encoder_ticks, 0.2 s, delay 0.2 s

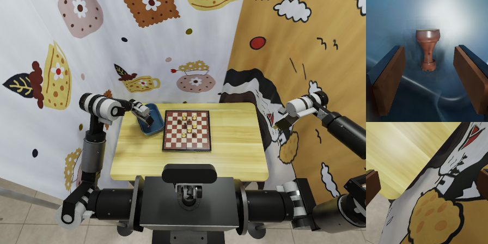R joints 86 89 -73 -104 -8 -57 159, 376 -446 409, 28 -1 -96, 63 -75 20, 74. L joints -45 103 -112 97 12 25 2, 589 286 59, 18 -12 -98, -58 -81 0, 37. Camera -131 2 1222, 53 3 -85, 2 -100 -2
3031,3064,1216,862,1952,1399,3852,74,1539,3215,770,3146,2179,2333,2071,37

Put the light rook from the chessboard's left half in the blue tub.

3031,3064,1216,862,1952,1399,3852,74,1516,3191,746,3153,2221,2359,2037,37
